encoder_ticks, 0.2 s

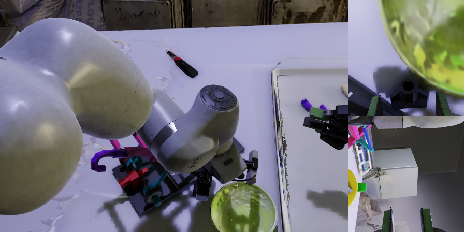R joints -77 43 57 -137 66 110 118, 483 -185 225, 21 97 14, -3 -14 99, 29. L joints -18 20 -14 -136 21 151 46, 413 53 31, 0 10 -99, -100 9 1, 55. Camera -8 13 846, 62 13 -78, 9 -99 -9
1174,2542,2697,495,2802,3302,3385,29,1848,2271,1889,496,2288,3761,2572,55

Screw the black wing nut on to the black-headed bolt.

1174,2542,2697,495,2802,3302,3385,30,1837,2277,1898,497,2305,3765,2559,49
